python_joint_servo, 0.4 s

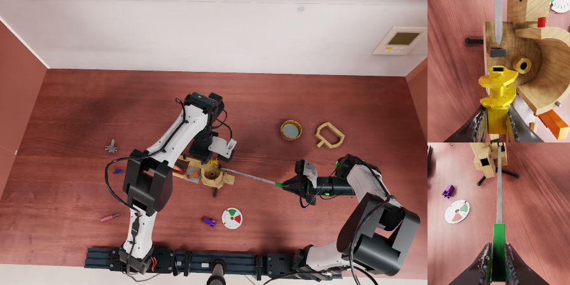R joints -25 99 52 -68 -53 -102, 240 -206 110, 10 83 -54, 93 -28 -26, 12. L joints -26 126 110 -88 11 82, 321 58 113, -30 -7 -95, -92 30 26, 16. Camera 47 17 934, 38 2 -93, 4 -100 -1
right.servo_j([-0.431, 1.719, 0.915, -1.184, -0.926, -1.775])
right.gripper.move(0.012)
left.servo_j([-0.457, 2.203, 1.915, -1.537, 0.190, 1.430])
left.gripper.move(0.016)

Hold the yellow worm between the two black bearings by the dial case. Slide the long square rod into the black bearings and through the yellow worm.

right.gripper.move(0.000)
left.servo_j([-0.459, 2.195, 1.913, -1.534, 0.209, 1.427])
left.gripper.move(0.000)
